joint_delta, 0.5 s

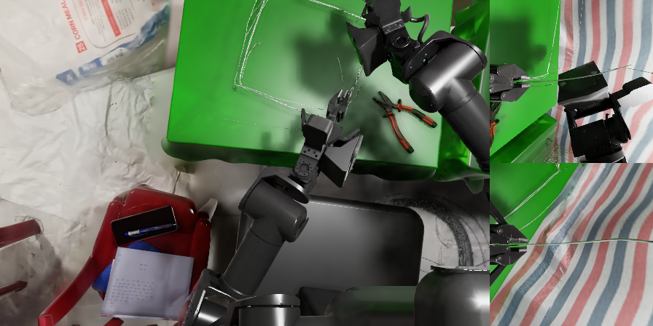R joints -41 -10 47 -76 -36 47 -28, 658 -27 166, 83 11 -55, 31 -90 29, 4. L joints 18 19 -21 -126 28 29 9, 429 44 168, 85 -44 -30, -39 -89 24, 3. Camera 228 262 1165, 6 0 -100, 0 -100 0

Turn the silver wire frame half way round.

R469526561599497417491496 L476486450561497439526497
